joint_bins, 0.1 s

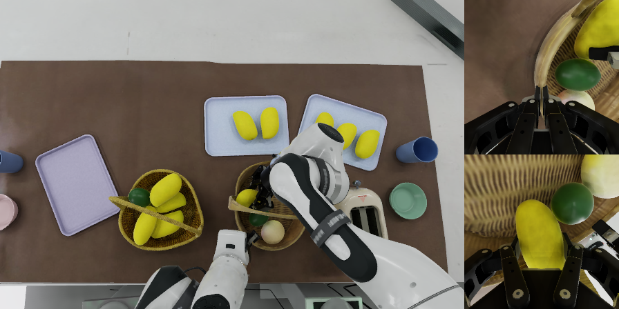R joints 20 16 1 -113 38 107 98, 437 -78 63, -44 45 -78, -88 -3 48, 59. L joints 22 -17 -83 -137 -27 151 -80, 322 -59 75, 22 -24 -95, 64 -70 32, 6. Camera 454 -4 851, 16 -2 -99, 0 -100 2

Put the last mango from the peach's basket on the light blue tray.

127 126 128 133 123 126 119 55 128 128 128 128 128 128 128 0
